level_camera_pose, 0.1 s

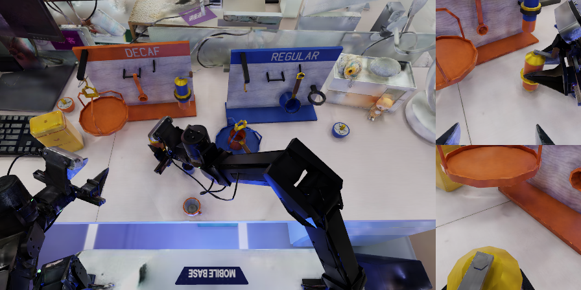R -165 652 369, -82 33 47, 50 0 87, 37. L -275 555 244, 35 41 84, 92 -1 -39, 57. Camera 716, 2 88 48, 100 -2 0
R459663342418533547550500587037 L431639311535541584592499461057

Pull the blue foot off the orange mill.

R459663342418532547550500587056 L431638311535541584592500461058
